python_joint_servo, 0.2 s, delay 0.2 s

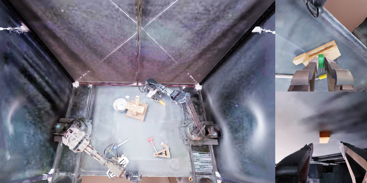R joints -44 42 -20 -4 103 -7, 286 -197 38, -36 -47 -81, 80 -60 0, 44. L joints -33 27 -2 0 79 -164, -242 127 55, 13 18 -98, -63 77 6, 10. Camera -165 3 1142, 42 -1 -91, 1 -100 1
right.servo_j([-0.771, 0.727, -0.346, -0.070, 1.792, -0.127])
right.gripper.move(0.044)
left.servo_j([-0.573, 0.477, -0.041, -0.007, 1.375, -2.869])
left.gripper.move(0.010)

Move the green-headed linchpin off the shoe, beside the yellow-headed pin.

right.servo_j([-0.774, 0.690, -0.220, -0.071, 1.697, -0.112])
right.gripper.move(0.045)
left.servo_j([-0.644, 0.262, 0.186, 0.039, 1.334, -2.775])
left.gripper.move(0.000)
